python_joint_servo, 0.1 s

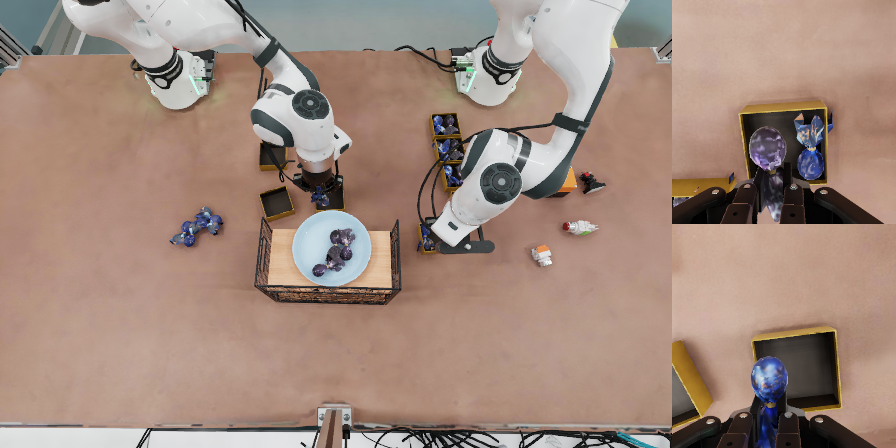R joints 33 32 19 -108 -19 139 -112, 413 -33 73, 5 0 -100, 6 100 0, 16. L joints -18 24 -5 -117 1 135 -24, 518 303 68, -11 0 -99, 1 -100 0, 18. Camera 825 29 934, -35 -2 -94, 0 100 -2
right.servo_j([0.582, 0.552, 0.327, -1.879, -0.335, 2.422, -1.958])
right.gripper.move(0.016)
left.servo_j([-0.319, 0.427, -0.095, -2.050, 0.009, 2.363, -0.423])
left.gripper.move(0.018)

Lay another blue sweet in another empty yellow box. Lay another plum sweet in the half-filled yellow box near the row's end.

right.servo_j([0.576, 0.610, 0.351, -1.809, -0.332, 2.390, -2.055])
right.gripper.move(0.000)
left.servo_j([-0.320, 0.430, -0.095, -2.048, 0.010, 2.362, -0.425])
left.gripper.move(0.000)
